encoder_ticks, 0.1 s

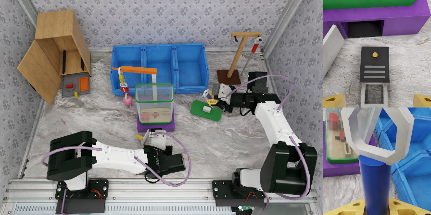R joints -5 76 53 -34 -57 -74, 308 -192 201, 37 81 -46, 92 -22 33, 16. L joints -83 98 53 -32 -43 -74, 157 6 64, 70 -6 -72, -6 -100 3, 55. Camera -153 -5 943, 49 0 -87, 0 -100 0
1987,2916,2652,1664,1400,1201,16,1105,3168,2654,1686,1558,1208,55

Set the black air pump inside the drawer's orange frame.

1941,2968,2681,1811,1357,1340,0,1101,3173,2650,1692,1519,1204,56
